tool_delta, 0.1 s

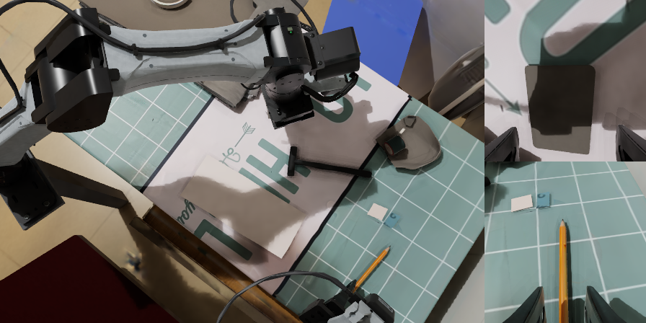R 183 781 -88, 56 55 61, 74 -1 -67, 29. L 72 793 234, 9 99 3, 30 1 -95, 66. Camera 822, 0 99 16, 100 0 0

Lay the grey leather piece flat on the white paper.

R500500500500500500501 L502498512499501501501
